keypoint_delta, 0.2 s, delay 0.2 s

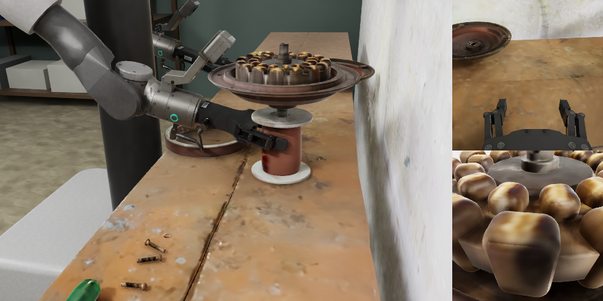R 82 266 690, 94 27 -19, -19 -1 -98, 63. L -5 258 1147, 91 28 -31, -33 1 -94, 72. Camera 330, -1 39 92, 100 3 0

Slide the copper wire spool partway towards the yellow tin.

R509501533497499497507501522 L500500500
